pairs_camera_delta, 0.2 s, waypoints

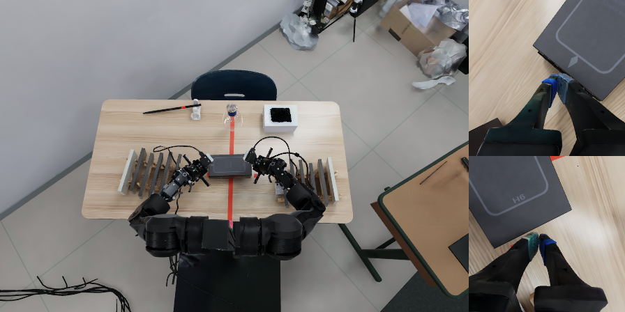R 90 36 1208, -37 -3 93, 45 -88 14, 0. L -127 42 1208, 37 -22 90, 64 77 -8, 0. Camera 1210, -1 -33 -94

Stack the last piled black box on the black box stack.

R: position x=+8 y=+1 z=-3 rotation rx=+0.1 ry=-1.6 rz=-0.6 | L: position x=-9 y=+2 z=-2 rotation rx=-0.1 ry=+1.5 rz=+0.0
